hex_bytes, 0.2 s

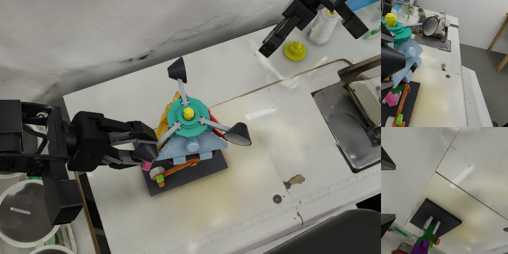R 172 653 431, -56 72 -40, -29 -63 -72, 58. L -82 556 168, 79 61 10, -52 74 -43, 51. Camera 799, 0 94 35, 100 0 0

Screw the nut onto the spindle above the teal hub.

8E860D77FA2F9B565678F800800800800800800E66
